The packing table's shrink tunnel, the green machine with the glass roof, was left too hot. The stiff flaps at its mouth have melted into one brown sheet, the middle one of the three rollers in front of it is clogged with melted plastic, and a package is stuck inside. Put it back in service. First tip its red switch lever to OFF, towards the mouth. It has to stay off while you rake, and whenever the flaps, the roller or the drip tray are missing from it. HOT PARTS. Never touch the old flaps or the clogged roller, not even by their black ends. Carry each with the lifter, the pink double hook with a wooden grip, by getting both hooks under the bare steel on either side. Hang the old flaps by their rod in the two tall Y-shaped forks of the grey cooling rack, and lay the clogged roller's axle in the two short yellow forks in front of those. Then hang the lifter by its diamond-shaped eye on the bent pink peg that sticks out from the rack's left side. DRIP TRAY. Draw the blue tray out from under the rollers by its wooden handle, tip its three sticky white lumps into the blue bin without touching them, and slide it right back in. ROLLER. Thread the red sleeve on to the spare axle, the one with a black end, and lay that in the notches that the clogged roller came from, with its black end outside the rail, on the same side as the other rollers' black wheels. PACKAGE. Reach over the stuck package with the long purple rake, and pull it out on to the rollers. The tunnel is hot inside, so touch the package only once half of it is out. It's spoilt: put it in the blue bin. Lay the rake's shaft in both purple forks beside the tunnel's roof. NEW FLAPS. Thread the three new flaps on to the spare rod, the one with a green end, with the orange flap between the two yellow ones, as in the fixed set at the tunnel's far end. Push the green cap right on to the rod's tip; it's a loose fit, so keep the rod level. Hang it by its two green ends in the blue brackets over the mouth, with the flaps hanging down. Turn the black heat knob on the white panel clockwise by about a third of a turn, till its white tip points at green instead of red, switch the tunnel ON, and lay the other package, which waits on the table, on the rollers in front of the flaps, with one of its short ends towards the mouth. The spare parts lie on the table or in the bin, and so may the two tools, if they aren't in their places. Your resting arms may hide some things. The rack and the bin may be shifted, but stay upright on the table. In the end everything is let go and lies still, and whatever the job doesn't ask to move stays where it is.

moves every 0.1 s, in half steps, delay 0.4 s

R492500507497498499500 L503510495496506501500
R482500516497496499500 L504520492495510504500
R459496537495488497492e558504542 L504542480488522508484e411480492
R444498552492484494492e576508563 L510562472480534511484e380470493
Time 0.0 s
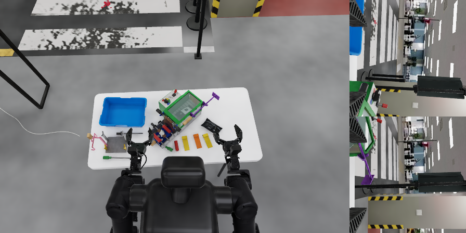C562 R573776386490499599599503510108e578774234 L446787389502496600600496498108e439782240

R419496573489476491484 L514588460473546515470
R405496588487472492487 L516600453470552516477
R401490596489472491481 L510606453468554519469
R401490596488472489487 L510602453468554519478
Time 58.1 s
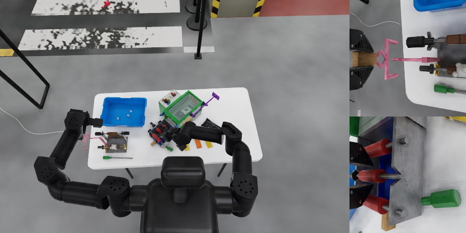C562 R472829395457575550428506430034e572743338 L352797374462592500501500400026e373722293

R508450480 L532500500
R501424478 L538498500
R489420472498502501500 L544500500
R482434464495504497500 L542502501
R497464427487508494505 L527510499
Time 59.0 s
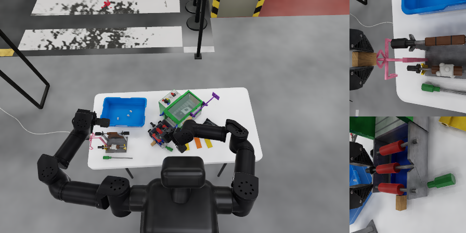C562 R473814385461578548426505433034e577739339 L363797374462592500501500400026e374723293

R640518485475518487506e582498469 L498502501500500500524
R646516502477518487508 L498500501500500500520
R648516508477518487506 L498500501500500500508
R647514525477520487508
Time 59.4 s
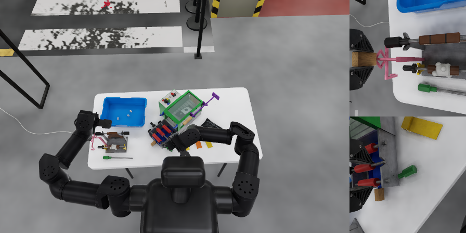C562 R484815370471587540420501440041e583740337 L364800374462592500501500400026e374724294

R647514538477520487506
R642514552479520486508
R640516559479520486505e499482509
R619512562481518487506e480488517
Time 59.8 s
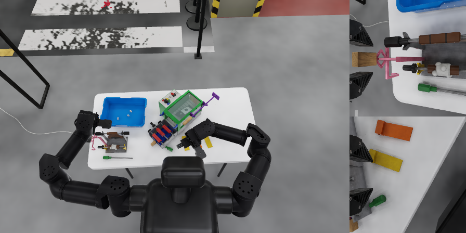C562 R512819367483595525414498449049e598737331 L364801374462592500501500400048e374724294

R599508556482516491500
R562504541487510494500
R543502528494508494500
R516502511
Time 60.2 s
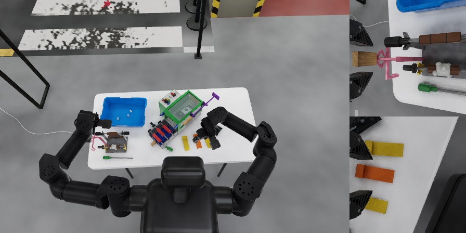C562 R544822376496600508407499462058e603732331 L364801374462592500501500400048e374724294

R508500506
hold
hold
hold
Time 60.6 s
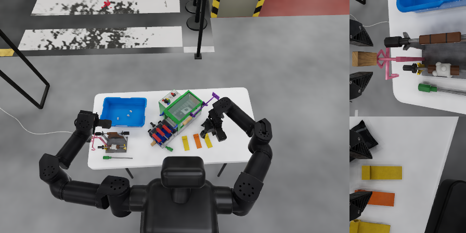C562 R555823383500600500405500468061e598730335 L364801374462592500501500400048e374724294

L506486500
L511474501
L520444502
L524422503
L534404506504502499500
L539400504506502498500
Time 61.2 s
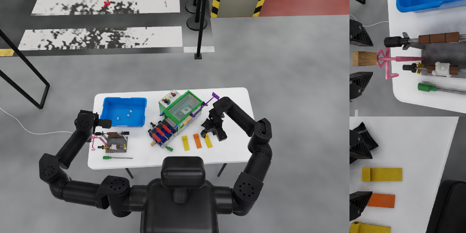C562 R556823383500600500405500469061e597730335 L364800374462593499501500400048e374724294

L571434506517510488500
L604472508525516479500
L629498502528522476500
L642510502531524473500
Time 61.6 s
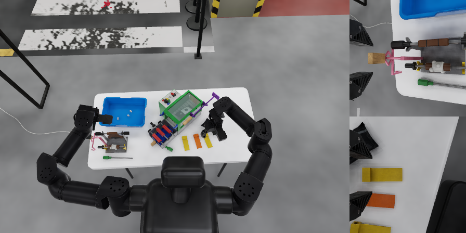C562 R556823384500600500405500469061e597730335 L370784374463593500501500400048e373721293

L645512498531526473500
L642512497532526475500
L643514499532524475500
L645514498534524474500
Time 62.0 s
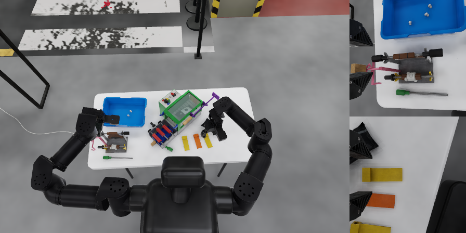C562 R556823384500600500405500469061e597730335 L392778377479595522491520402048e372717287

L645512498534524474500
L644514497534524474500
L647516498534524474500
L645518494534524474500
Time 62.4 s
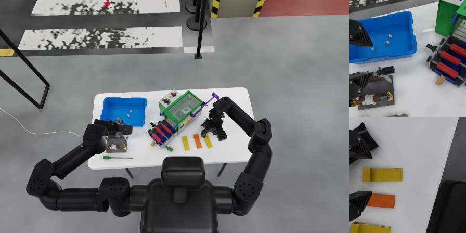C562 R556823384500600500405500469061e597730335 L418779379499590545482544412048e371715282

L644518497534524476500
L644520495534522476500
L645520494534522476500
L642522497534522476500e545616542
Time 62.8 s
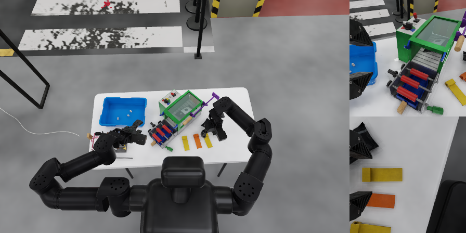C562 R556823384500600500405500469061e597730335 L448780382524571566479570432048e371717283

L634536510536520475500e560628535
L625550522536516475500
L600560530532514481496
L582560532526512483500
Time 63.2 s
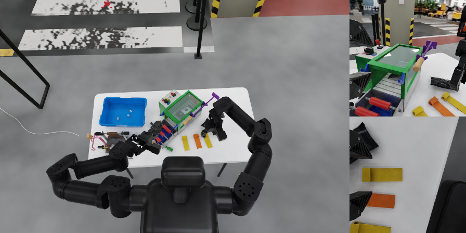C562 R556823384500600500405500469061e597730335 L482780383550539578485592463048e377733295

L548548530518506490500
L529534518509504497500
L511516509
L504508501
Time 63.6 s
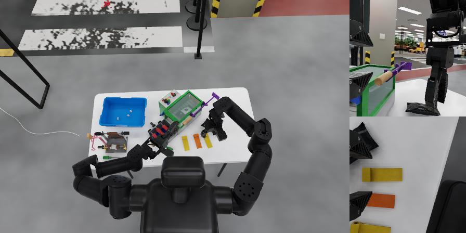C562 R556823384500600500405500469061e597730335 L506786388564508577499600491047e390755302

L500502500
hold
L499510498
L499520498
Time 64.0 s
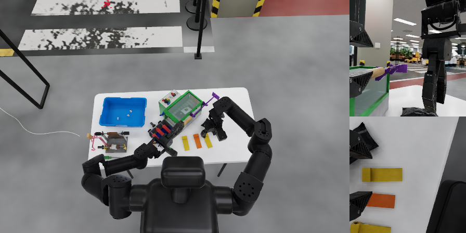C562 R556823384500600500405500469061e597730335 L512791392566500575502600497045e396761305

L501540497503500503500
L501554497
L515542512499500504500
L526522529
L537502541
